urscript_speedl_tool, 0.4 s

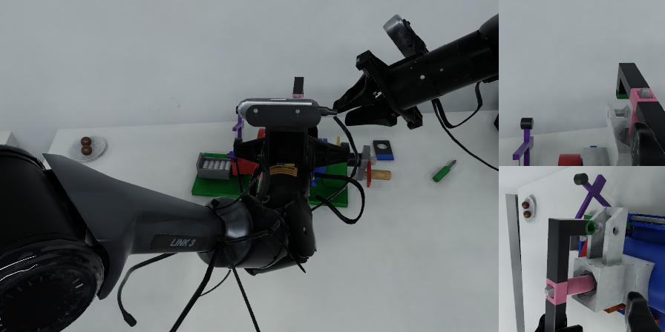R 124 389 482, -73 62 27, 64 77 -3, 23. L 44 373 448, 14 11 98, 99 -1 -14, 14. Camera 547, -4 72 69, 100 5 0

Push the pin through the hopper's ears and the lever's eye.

speedl(in_tool([0.000, 0.000, 0.000, 0.00, 0.00, 0.00]), a=5) # right
rq_move(194) # right
speedl(in_tool([0.000, 0.000, -0.001, 0.00, 0.00, 0.00]), a=5) # left
rq_move(255) # left
